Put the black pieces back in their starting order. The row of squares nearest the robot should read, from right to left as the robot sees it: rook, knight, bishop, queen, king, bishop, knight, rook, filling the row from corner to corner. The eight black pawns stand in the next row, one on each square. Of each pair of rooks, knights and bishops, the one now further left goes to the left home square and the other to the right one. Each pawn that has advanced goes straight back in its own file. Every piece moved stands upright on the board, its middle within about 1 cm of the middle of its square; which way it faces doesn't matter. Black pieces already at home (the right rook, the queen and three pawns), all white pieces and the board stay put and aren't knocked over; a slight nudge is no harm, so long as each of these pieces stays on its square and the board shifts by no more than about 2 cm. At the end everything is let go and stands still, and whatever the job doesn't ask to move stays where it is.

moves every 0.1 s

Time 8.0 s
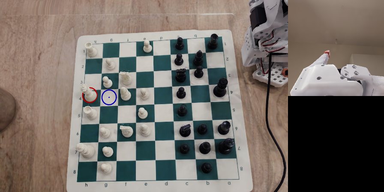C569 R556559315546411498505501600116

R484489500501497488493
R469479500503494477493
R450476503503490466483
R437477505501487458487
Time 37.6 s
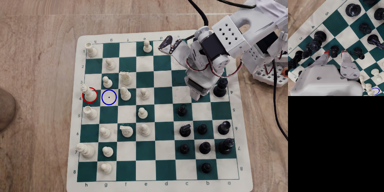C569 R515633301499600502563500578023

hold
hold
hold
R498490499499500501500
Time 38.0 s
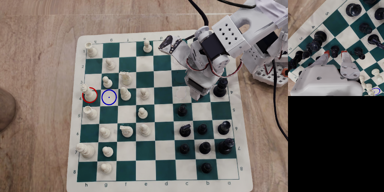C569 R515633302500600502563499577023

R495479498499499503500
R491480492499506502500
R488484486500514500500
R481495478500517499500
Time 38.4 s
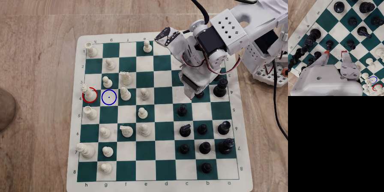C569 R511626298498600501574501568023

R474504472500516500500
R485505482500508499500
R496502493
R500499497
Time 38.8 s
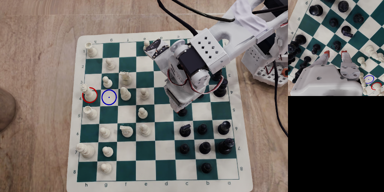C569 R506627293500600502580499559023

R500499497
R499499497
R499499497
R500499498
hold
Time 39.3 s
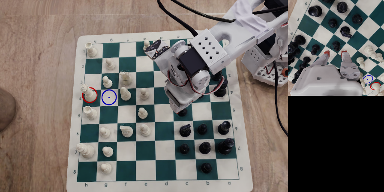C569 R506627293499600502580500559023

hold
hold
R501508500501500498500
R503516501502500497500
R503517501
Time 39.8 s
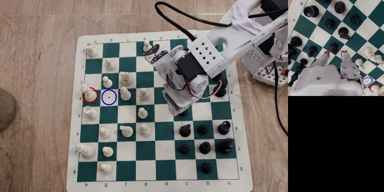C569 R505630292499600502580500559023

R502514501501500499500
R498507499500500500488
R496502498500500500488
R495500497499500501480
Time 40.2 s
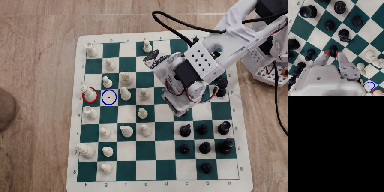C569 R505633292499600502580499559013

R495500497499500502486
R498491499500500500490
R501482501501500499490
R501488501500500500490
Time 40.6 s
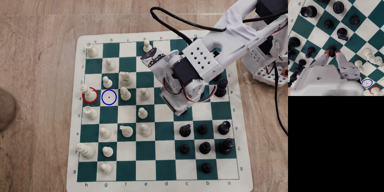C569 R505631291500600503580498559011

R499495500
hold
hold
hold
hold
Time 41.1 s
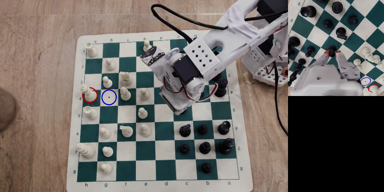C569 R504629291499600502580500559011

hold
hold
hold
hold
R512501501501500499490
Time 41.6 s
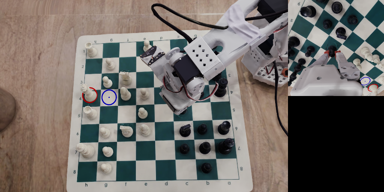C569 R505629291498600501581500559011

R524502502501500498490
R528505501
R526506500
R515508500
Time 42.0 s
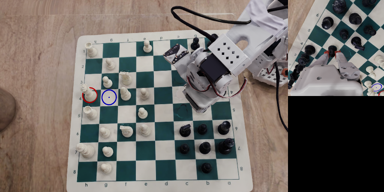C569 R514631292500600502581499559011

R505510499
R501508499500500499508
R501506500
R501503500500500500514
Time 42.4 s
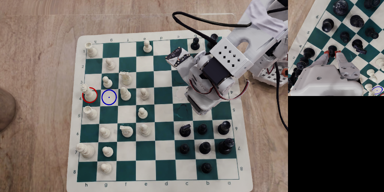C569 R515633292499600502580500560013

R501500500499501501513
R501501500499500501510
hold
hold
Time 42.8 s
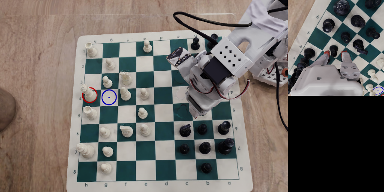C569 R515633292499600502581500559024

hold
hold
R498490499499500501500
R496480498498500502500
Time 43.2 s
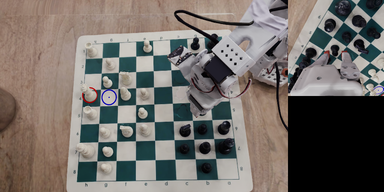C569 R515631292499600502580500559024

R507482490
R518487484499500500500
R523492482500499499506
R522495481500498500506
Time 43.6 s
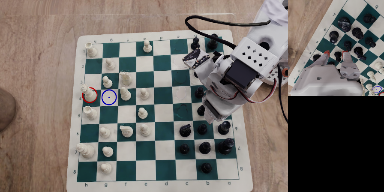C569 R521627288499600502582500558025

R513497488
R504498496
hold
hold
R504503499501501499500
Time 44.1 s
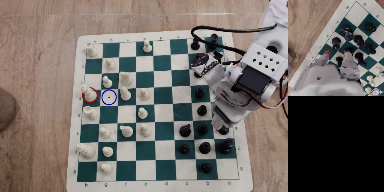C569 R525627285499600502581500559029

R508508498502500499500
R506513498
R502515499
R500514500
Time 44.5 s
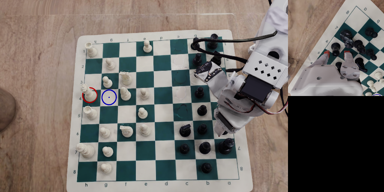C569 R526630283498600501580501560029

R500512500
R496506498500501500486
R492502496499501501486
R492500496498501501475
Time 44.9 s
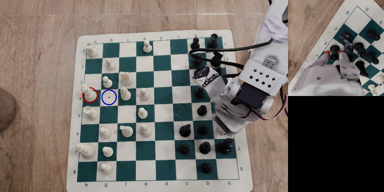C569 R525633282499600502580500559016

R493500496498501501482
R497491499499500501487
R499483502501500500487
R498487501500500500487
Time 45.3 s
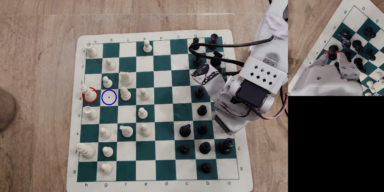C569 R525629282499600502581499559013

R497495499
R498499500
R498499501
R498499500
hold
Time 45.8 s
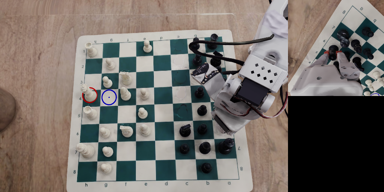C569 R524629282499600502581500559013

hold
hold
hold
hold
R516491493499500501490
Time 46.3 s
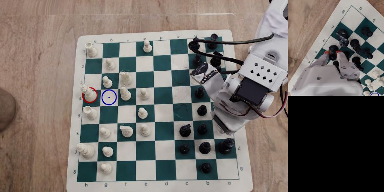C569 R525628282499600502581500558013

R533483487498500501490
R525491471499498501490
R509503460501497500490
R487517465503499499490
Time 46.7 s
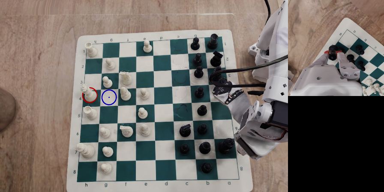C569 R531625270498600499581502559013

R470523471
R479520486502501499490
R495516499503502499490
R501509501501500499508
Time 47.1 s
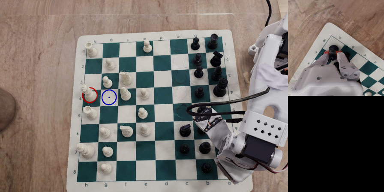C569 R524631264498600501581501559013

R501507500
R503503499499500500516
R507501499499499500516
R505501500500499500511
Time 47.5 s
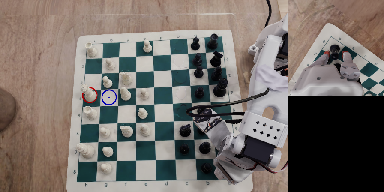C569 R525633264498600501581501559027

R504500499
R503501500
R503501500
R503501500
R503501500
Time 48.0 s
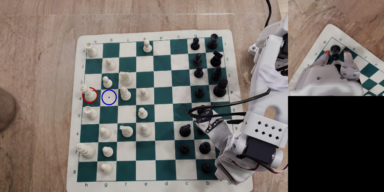C569 R525633264498600501580501560028

hold
hold
hold
hold
R499490498498500501500
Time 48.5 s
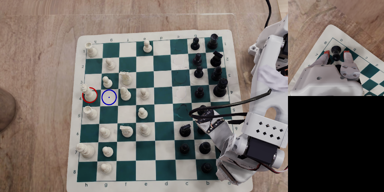C569 R526632264498600501580501560028

R497480495497500501500
R501473509499498500500
R504471523500496500500
R502475531501495499500
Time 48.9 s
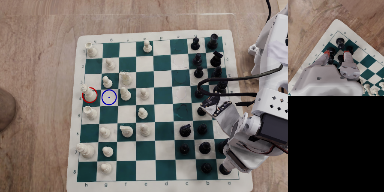C569 R527622269498600499578502563028

R499480534502495499500
R498489520
R498497506
R498500502
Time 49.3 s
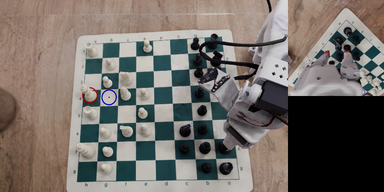C569 R527618275498600500576501565028

R498500501
R499500502
R499500502
hold
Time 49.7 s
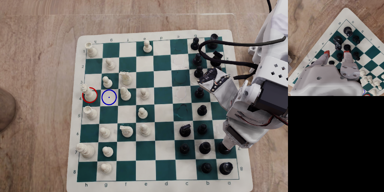C569 R527618275498600500576501565028

hold
hold
hold
R498504499501500499500
R496508497502499499500
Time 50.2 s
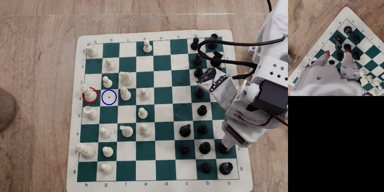C569 R526619276499600502575500566028

R497515497502500499500
R499521499502501499500
R501522501
R501521500
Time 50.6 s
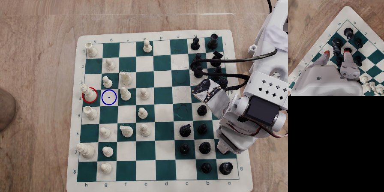C569 R526625275499600503575498566028

R500517498499501501500
R500514498498500501500
R497507496498500501490
R495501494499500500490
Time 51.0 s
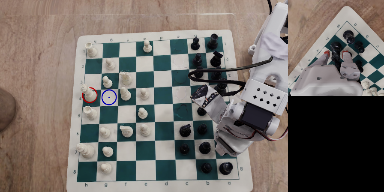C569 R525631274499600502575500566023

R494500493498500501475
R495500493497500502479
R498491497499501501484
R499482500500501500484
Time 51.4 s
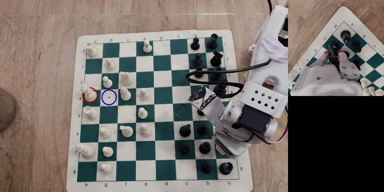C569 R524629274499600503575499566016

R499487499500500500484
R498495497
R499499498
R499499498
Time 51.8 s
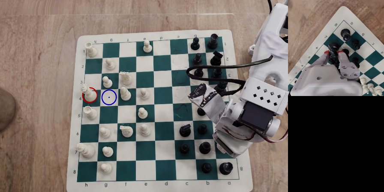C569 R524627273499600503575499566016

R499499498
hold
hold
hold
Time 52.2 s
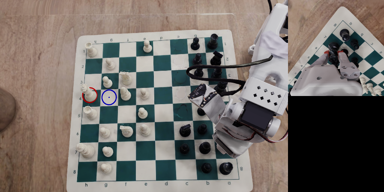C569 R524627273499600502575500566016

hold
hold
R501500512
R502500524
R503501533
